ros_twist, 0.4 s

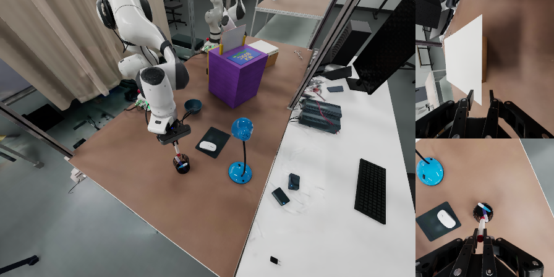R 512 -867 266, 0 0 -100, -48 -88 0, 14. L 369 366 207, 27 64 -72, -28 -66 -69, 37. Camera 856 -1144 861, -29 51 -81, 87 49 -1

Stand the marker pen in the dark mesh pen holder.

right_twist: {linear: {x: 0.039, y: 0.031, z: -0.023}, angular: {x: 0.00, y: 0.00, z: 0.00}}
right_gripper: {position: 0.000}
left_twist: {linear: {x: 0.000, y: -0.001, z: 0.001}, angular: {x: 0.00, y: 0.00, z: 0.00}}
left_gripper: {position: 0.036}
